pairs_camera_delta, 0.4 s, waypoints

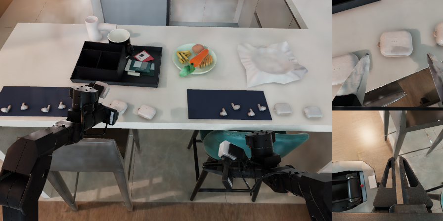R 123 172 763, -86 10 50, 27 -75 60, 9. L -195 -11 880, 27 -25 93, 94 29 -20, 78. Camera 751, 2 -61 -79

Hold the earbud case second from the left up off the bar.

R: position x=-1 y=+0 z=+0 rotation rx=+0.1 ry=+0.1 rz=-0.2 grip=+1 | L: position x=+7 y=+1 z=+2 rotation rx=+0.2 ry=+0.6 rz=+0.6 grip=+1
